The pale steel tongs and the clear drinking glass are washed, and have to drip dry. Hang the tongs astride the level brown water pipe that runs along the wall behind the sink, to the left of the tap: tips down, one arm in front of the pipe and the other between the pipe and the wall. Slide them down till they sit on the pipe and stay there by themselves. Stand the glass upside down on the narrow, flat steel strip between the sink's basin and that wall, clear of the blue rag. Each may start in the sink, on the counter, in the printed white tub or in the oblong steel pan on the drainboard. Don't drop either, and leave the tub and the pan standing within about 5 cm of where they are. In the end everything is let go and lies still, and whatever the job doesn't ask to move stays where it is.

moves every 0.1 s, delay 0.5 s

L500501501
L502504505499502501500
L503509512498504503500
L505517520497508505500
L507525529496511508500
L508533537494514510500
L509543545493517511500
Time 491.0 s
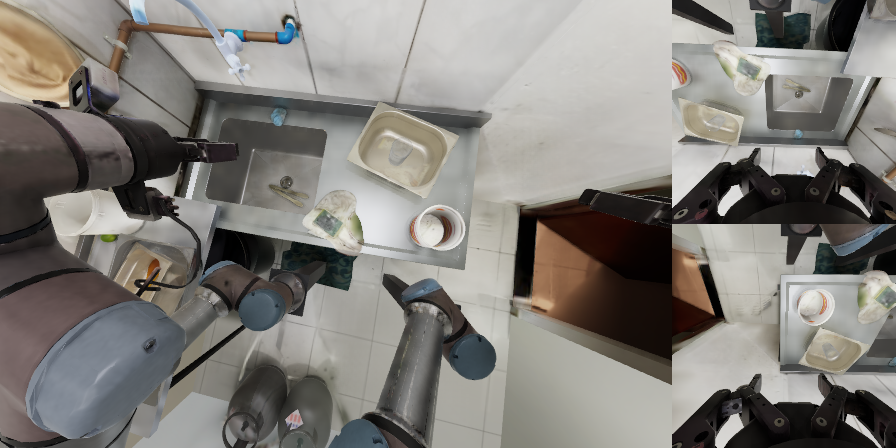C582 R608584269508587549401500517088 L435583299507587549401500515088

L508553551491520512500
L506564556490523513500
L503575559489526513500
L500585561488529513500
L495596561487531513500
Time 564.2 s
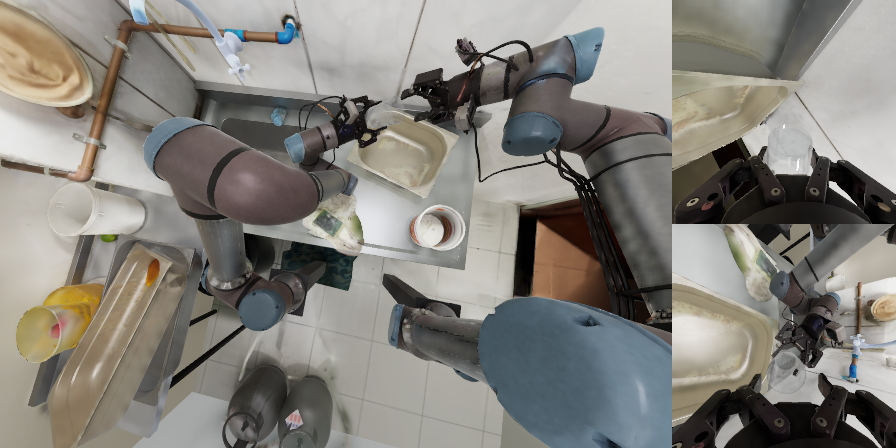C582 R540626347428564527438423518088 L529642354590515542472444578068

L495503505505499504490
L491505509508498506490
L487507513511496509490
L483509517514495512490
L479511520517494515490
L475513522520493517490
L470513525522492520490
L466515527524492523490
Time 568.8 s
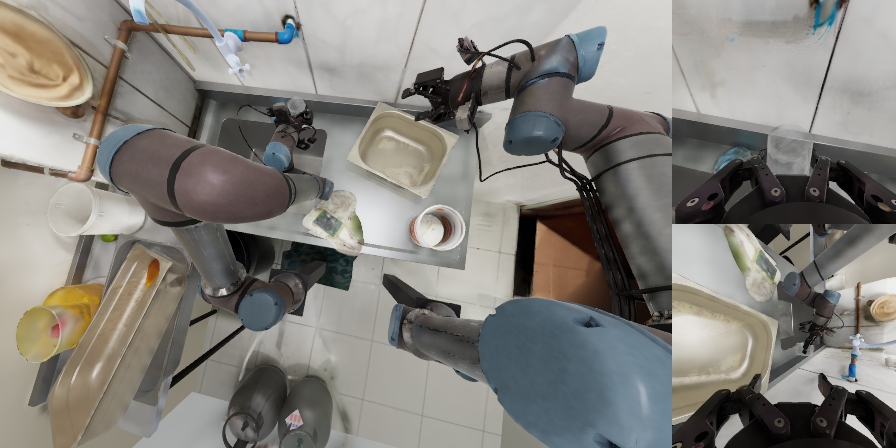C582 R541626348428564527439423518088 L451668384508547588600491496068

L503520513500503505490
L502518509500502503490
L502515506
L501512504
L501510503
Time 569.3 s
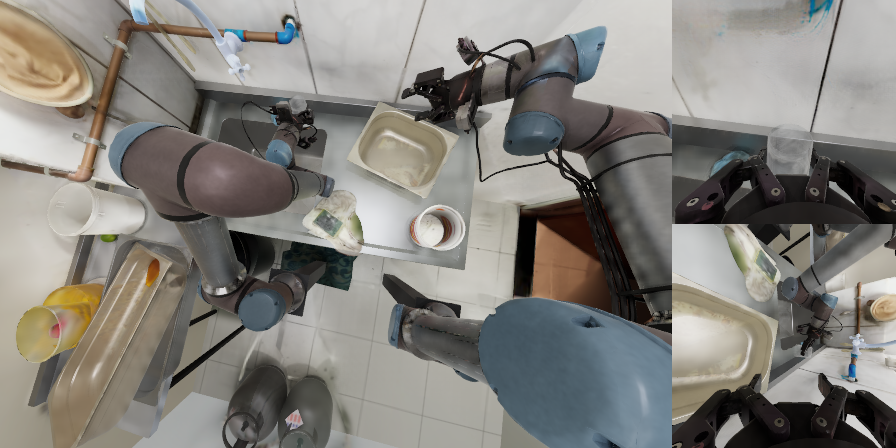C582 R541626348428564527439423518088 L452671388508547588600497492068

L501508502
L501506502
L501504501500500500520
L501503501500500500520
L501502501500500500520
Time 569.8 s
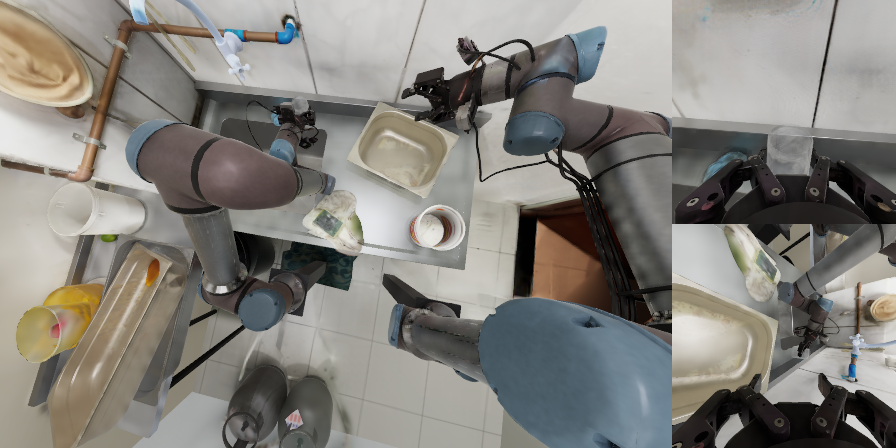C582 R541626348428564527439423518088 L452675390508547588600500491068

L501502501500500500520
L501502501500500500519
hold
hold
hold
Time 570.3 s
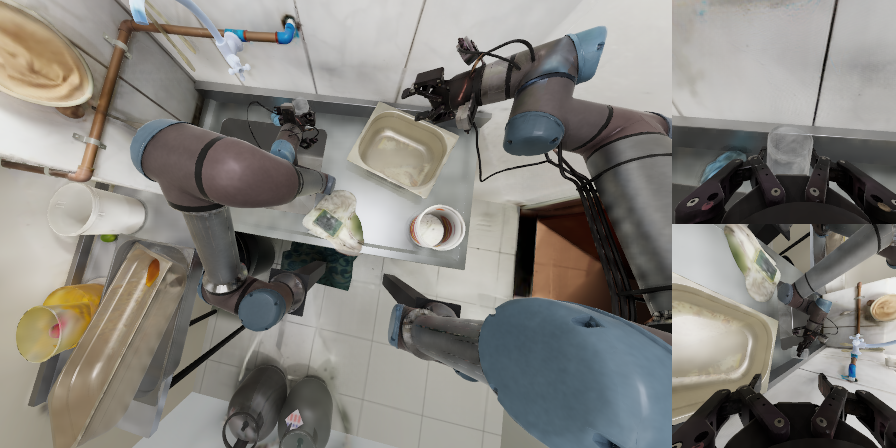C582 R541626348428564527439423518088 L452676391508547588600500491070

hold
hold
hold
hold
L499497496
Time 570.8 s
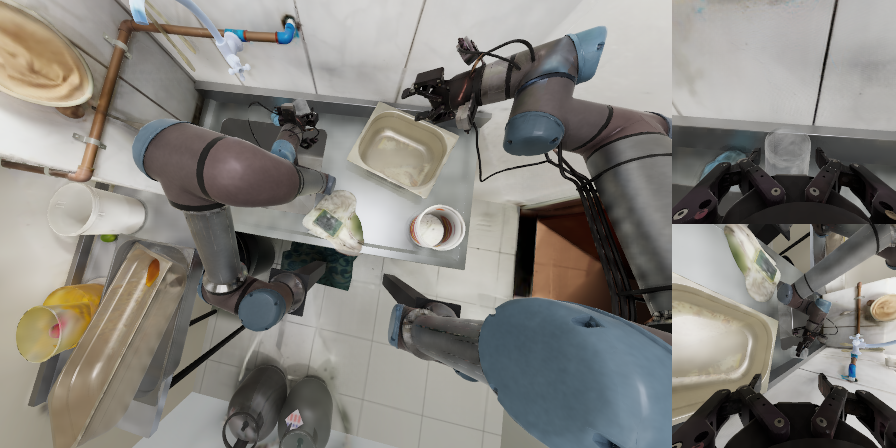C582 R541626348428564527439423518088 L453677391508547588600500491088

L499496493
L499493488
L499489484
L498488482
L498487480
L498487479
L498487479
L498486479
L498486479
L498485479
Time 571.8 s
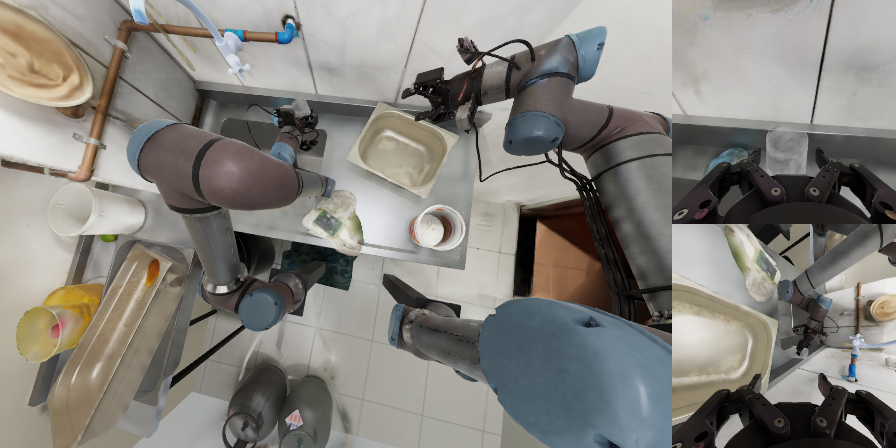C582 R541626348428564527439423518088 L452675386508547588600500491088

L498484480
L498483480
L498483481
L499483481
L499483481
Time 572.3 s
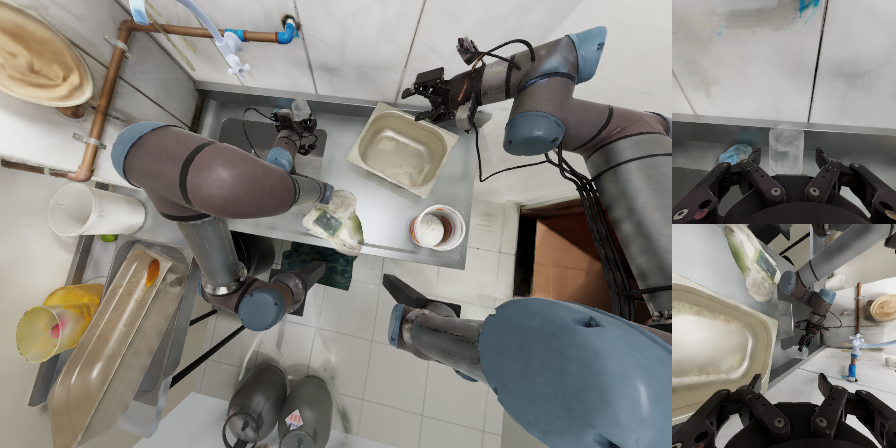C582 R541626348428564527439423518088 L452671380508547588600500491088

L499484482
L499485483
L499488487
L499492491
L499495495
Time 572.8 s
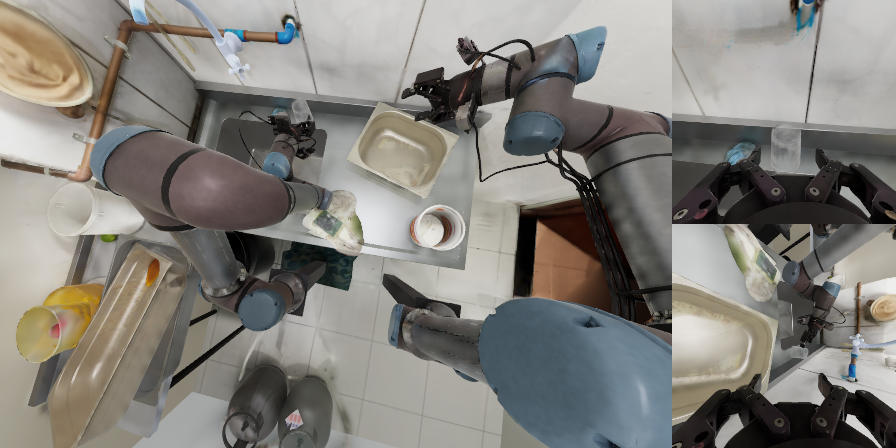C582 R541626348428564527439423518088 L451667375508547588600500491088

L499497497
L499498499
hold
hold
hold
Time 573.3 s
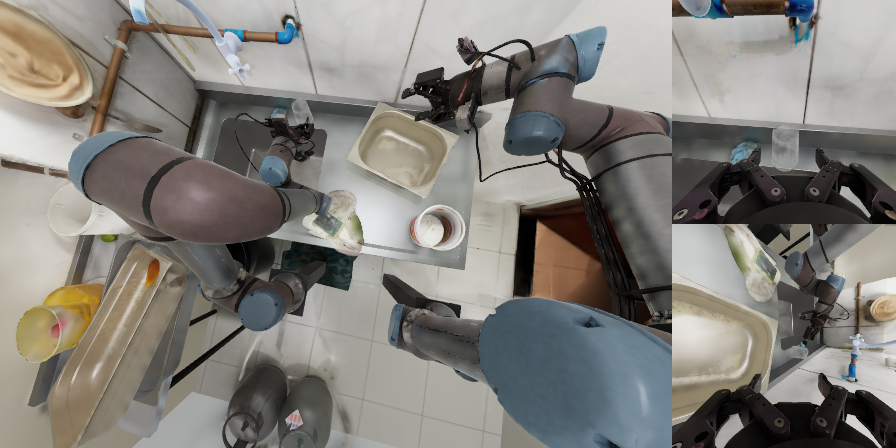C582 R541626348428564527439423518088 L451664371508547588600500491088

hold
hold
hold
hold
hold
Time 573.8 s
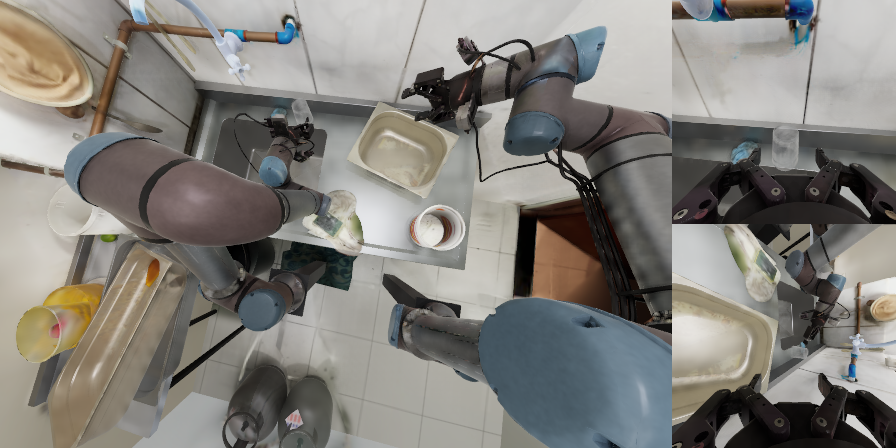C582 R541626348428564527439423518088 L451663371508547588600500491088

hold
hold
hold
hold
hold
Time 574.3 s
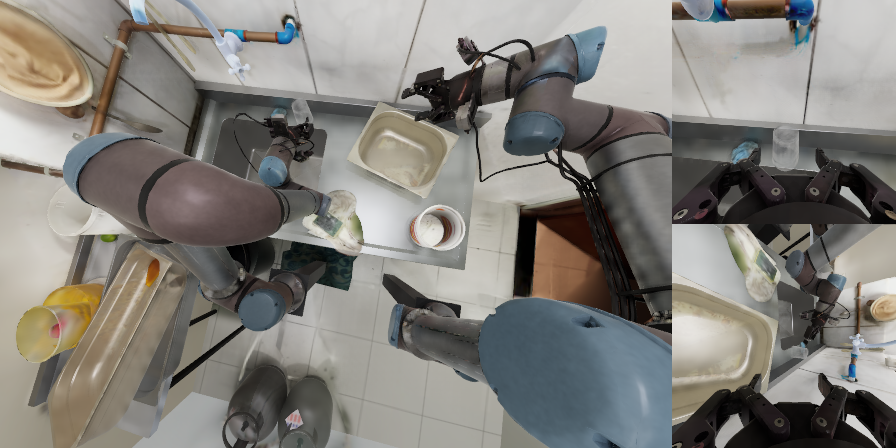C582 R541626348428564527439423518088 L451663371508547588600500491088

hold
hold
hold
hold
hold
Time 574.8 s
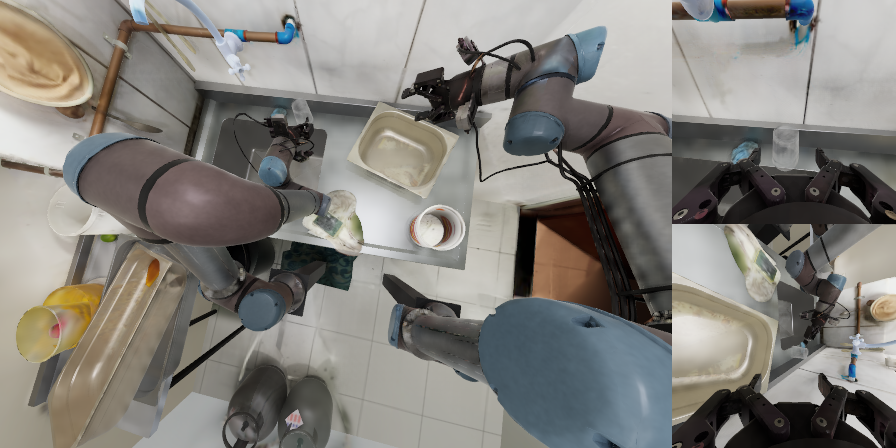C582 R541626348428564527439423518088 L451663371508547588600500491088

done
